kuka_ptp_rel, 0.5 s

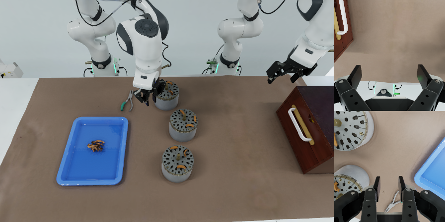R joints 20 5 12 -107 -1 112 4, 494 -99 202, -2 0 -100, 49 -87 -1, 33. L joints -2 -1 -3 -94 -1 86 -4, 518 393 330, -14 0 -99, 4 -100 0, 88. Camera 1037 -77 865, -59 5 -80, 5 100 3

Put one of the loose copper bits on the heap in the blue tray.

R: PTP_REL {A1 1.47, A2 2.16, A3 0.68, A4 1.28, A5 -0.61, A6 0.96, A7 1.36}
R: GRIP(33.0)
